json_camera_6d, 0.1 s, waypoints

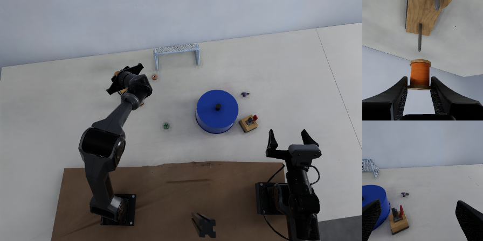R 349 44 805, 1 -82 57, 100 1 0, 100. L -244 -177 975, -51 -31 80, -72 66 -21, 32. Camera 991, -1 -33 -95
{"right": {"position": [0.349, 0.044, 0.805], "rotation": [0.007, -0.566, -0.824, 1.000, 0.011, 0.001], "gripper": 0.100}, "left": {"position": [-0.244, -0.177, 0.975], "rotation": [0.466, 0.684, 0.561, -0.720, 0.662, -0.209], "gripper": 0.032}}

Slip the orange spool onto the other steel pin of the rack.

{"right": {"position": [0.349, 0.044, 0.805], "rotation": [0.006, -0.566, -0.825, 1.000, 0.010, 0.001], "gripper": 0.100}, "left": {"position": [-0.244, -0.176, 0.981], "rotation": [0.473, 0.680, 0.560, -0.715, 0.667, -0.207], "gripper": 0.021}}
